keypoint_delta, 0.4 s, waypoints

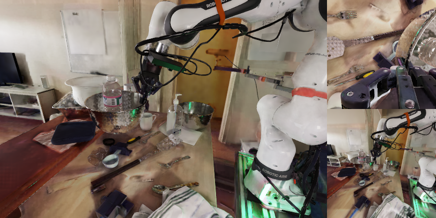R -72 207 584, -24 96 -13, -82 -27 -51, 8. Camera 522, 1 38 92, 100 -4 0

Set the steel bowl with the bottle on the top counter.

R345508414494498493506502501
